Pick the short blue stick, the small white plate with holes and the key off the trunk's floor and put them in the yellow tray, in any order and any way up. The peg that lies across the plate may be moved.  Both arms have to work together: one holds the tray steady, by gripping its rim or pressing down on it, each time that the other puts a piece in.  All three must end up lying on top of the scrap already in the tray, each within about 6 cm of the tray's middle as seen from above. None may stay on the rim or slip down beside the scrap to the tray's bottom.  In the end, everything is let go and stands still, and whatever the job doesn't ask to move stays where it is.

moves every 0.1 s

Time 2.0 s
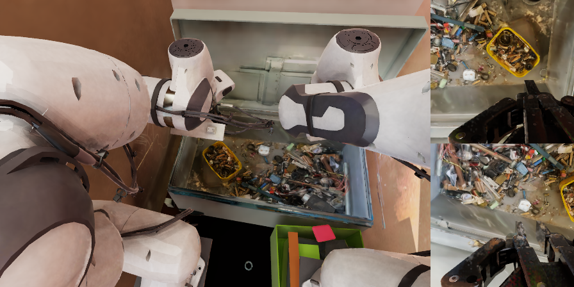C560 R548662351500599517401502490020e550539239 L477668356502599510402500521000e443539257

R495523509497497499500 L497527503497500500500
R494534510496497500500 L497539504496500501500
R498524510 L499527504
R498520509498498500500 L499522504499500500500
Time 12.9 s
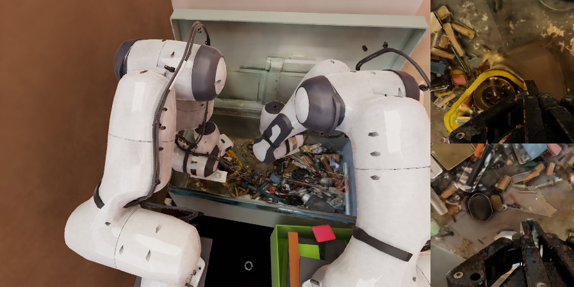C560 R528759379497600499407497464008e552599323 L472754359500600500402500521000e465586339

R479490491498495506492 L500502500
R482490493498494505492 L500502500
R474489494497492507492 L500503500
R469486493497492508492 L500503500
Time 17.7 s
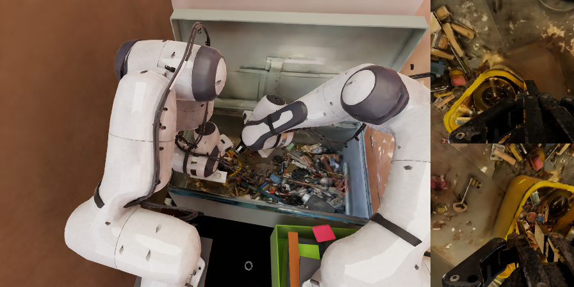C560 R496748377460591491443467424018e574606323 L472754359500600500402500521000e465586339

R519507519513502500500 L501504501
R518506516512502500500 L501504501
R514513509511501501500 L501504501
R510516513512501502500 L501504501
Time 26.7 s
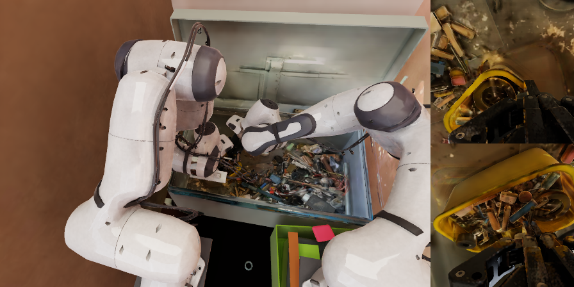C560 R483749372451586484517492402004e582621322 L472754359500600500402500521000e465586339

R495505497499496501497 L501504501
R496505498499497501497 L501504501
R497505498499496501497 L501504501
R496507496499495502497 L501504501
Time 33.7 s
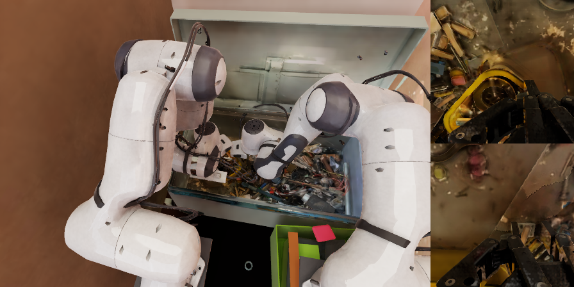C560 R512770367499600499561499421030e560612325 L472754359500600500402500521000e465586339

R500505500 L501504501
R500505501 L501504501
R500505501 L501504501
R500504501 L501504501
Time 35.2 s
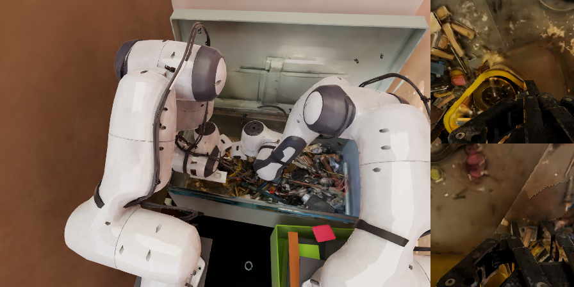C560 R511772368499600499561500421030e559614326 L472754359500600500402500521000e465586339

R500500500500500500470 L501504501
R500500500500500500470 L501504501
R501500499500500500473 L501504501
R500500499500500500480 L501504501
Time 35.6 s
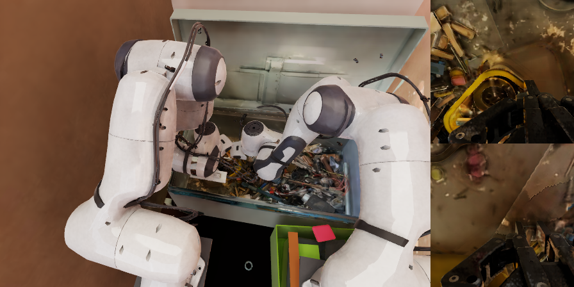C560 R511772368499600499561500421020e559614326 L472754359500600500402500521000e465586339

R500500499500500500480 L501504501
R500500499499500500480 L501504501
L501504501
L501504501
L501504501
L501504501
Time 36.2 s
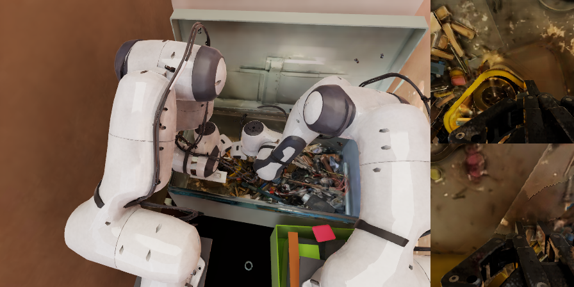C560 R512772368500600499561499421020e559614326 L472754359500600500402500521000e465586339

R503497502 L501504501
R505494503 L501504501
R514488509 L501504501
R519485512 L501504501
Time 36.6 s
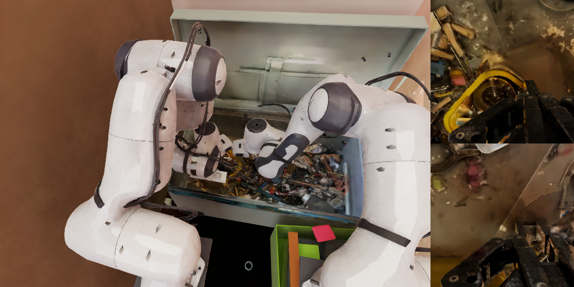C560 R515769370499600499561499420020e562612325 L472754359500600500402500521000e465586339

R516489510 L501504501
R517482510 L501504501
R521472515 L501504501
R518475513 L501504501
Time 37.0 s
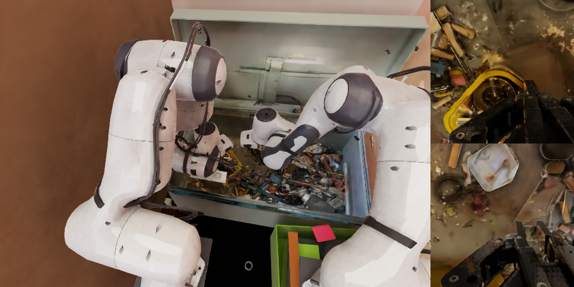C560 R523761375499600499561499420020e568607324 L472754359500600500402500521000e465586339

R507490502 L501504501
R497503501 L501504501
R497501502 L501504501
R501498503 L501504501
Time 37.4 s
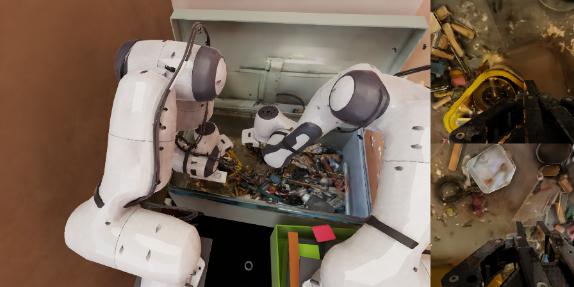C560 R524761375499600498561499421020e570606323 L472754359500600500402500521000e465586339

R502499502 L501504501
L501504501
L501504501
L501504501
L501504501
L501504501
R496487492498504502490 L501504501
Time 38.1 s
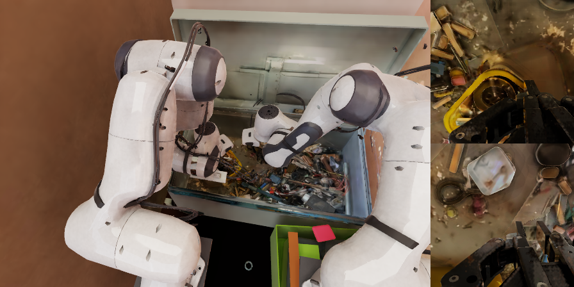C560 R524760375499600498560499420020e570604323 L472754359500600500402500521000e465586339

R493474483495508505490 L501504501
R484468481492512507490 L501504501
R479473486490514508490 L501504501
R468484493490514508490 L500504501
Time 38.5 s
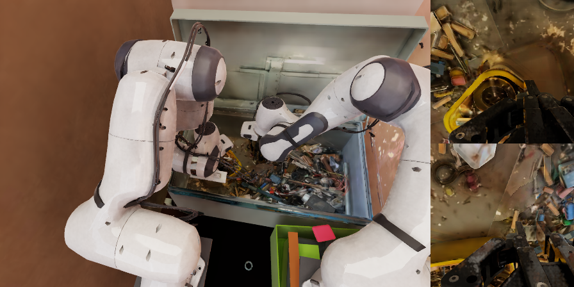C560 R516749369488599489544496410020e576599321 L472754359500600500402500521000e465586339

R464488497490513507490 L501504501
R477494500493508504490 L501504501
R477498502494507504490 L500504501
R472499504493510506490 L500504501
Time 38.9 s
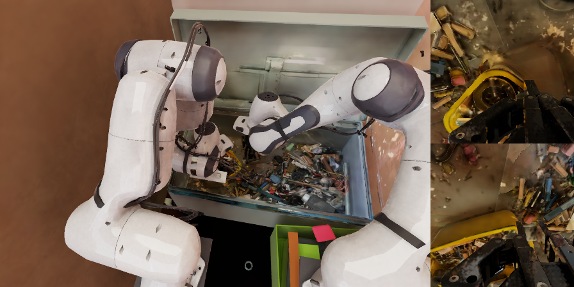C560 R505747369478596482531489406020e576602321 L472754359500600500402500521000e465586339

R471499504493509506490 L501504501
R473501505493508504490 L501504501
R469502506493510504490 L501504501
R471504505494507504490 L501504501
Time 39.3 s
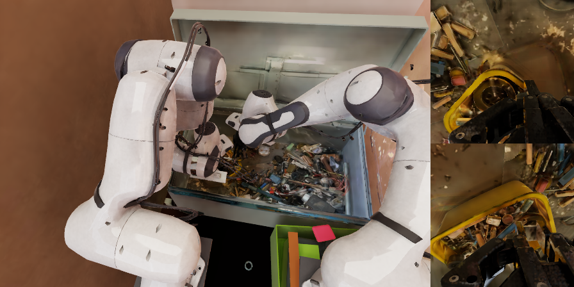C560 R492747371469592476519482404020e574609323 L472754359500600500402500521000e465586339

R476506506495506503490 L501504501
R481505505495506503490 L500504501
R480504504495505503490 L501504501
R487503503497503502490 L501504501
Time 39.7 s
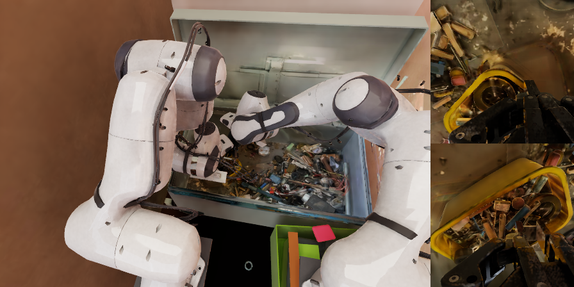C560 R484749373464589473512476404020e571616324 L472754359500600500402500521000e465586339

R490503503498502501490 L501504501
R491503502498503501490 L501504501
R489505501498502502490 L501504501
R491504501498502501490 L501504501
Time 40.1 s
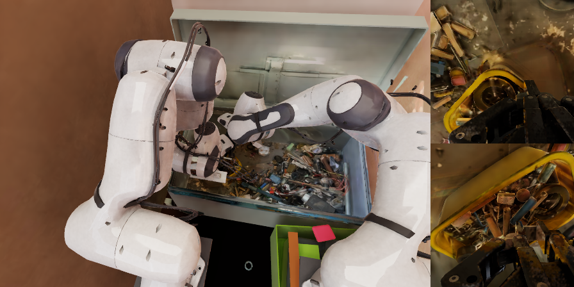C560 R481751373462588473509474404020e569619325 L472754359500600500402500521000e465586339

R493503502e493504501 L500504501
R494502502498501501490 L500504501
R493503501 L501504501
R495504501499501501490 L501504501
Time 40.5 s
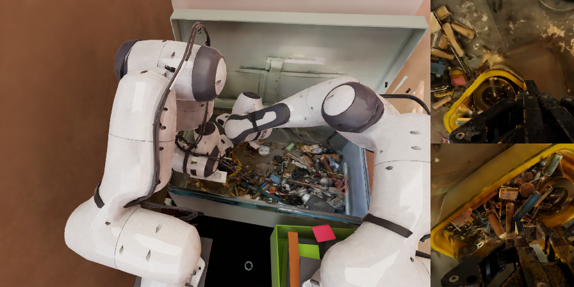C560 R478752373461588471508472404020e567620325 L472754359500600500402500521000e465586339

R497502501499501501514 L500504501
R498500501499501501511 L500504501
R499499501500500501511 L501504501
L501504501
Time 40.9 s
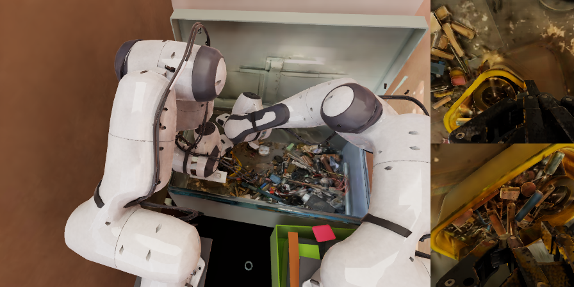C560 R478752374461587471507472404032e566621325 L472754359500600500402500521000e465586339

L501504501
L501504501
L500504501
L500504501
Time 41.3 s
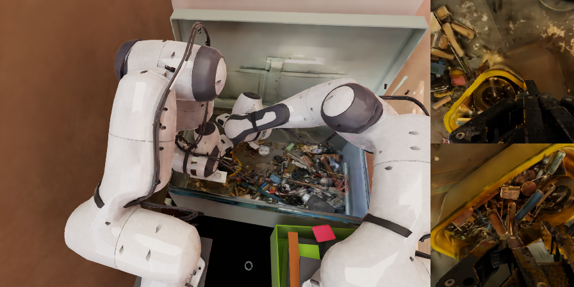C560 R478752374460587472507472404032e567621325 L472754359500600500402500521000e465586339

L501504501
L501504501
L500504501
L501504501
L501504501
L500504501
L501504501
L501504501
L500504501
L500504501
L501504501
R501494500 L501498501
R503488501 L501492501
R509477502 L500482501
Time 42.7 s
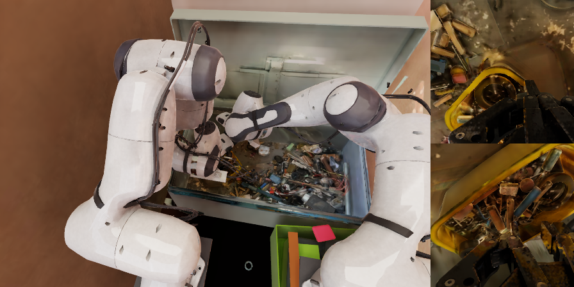C560 R478749374460587472508472404031e568619325 L473753360500600500402500521000e465584338

R514471502 L499472498
R519467503499500499539 L499467497499500500540
R522468504499500499539 L500468498499500500540
R521472504500500500536 L500474499500500500540
